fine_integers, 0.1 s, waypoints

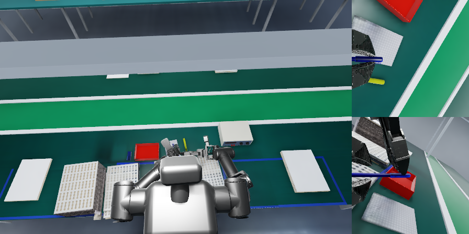R 412 -32 117, 12 95 -28, 47 -30 -83, 25. L 464 28 133, 67 2 -74, 38 -86 33, 11. Camera -132 3 1427, 56 0 -83, -3 -100 -2
41229,-3165,11709,-18366,-3747,-4581,2467,46399,2824,13310,26822,7317,10395,1077

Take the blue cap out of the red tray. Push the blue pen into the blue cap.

39098,-12573,12312,-18353,-3656,-4602,4005,50548,5062,9137,29085,5169,8146,0
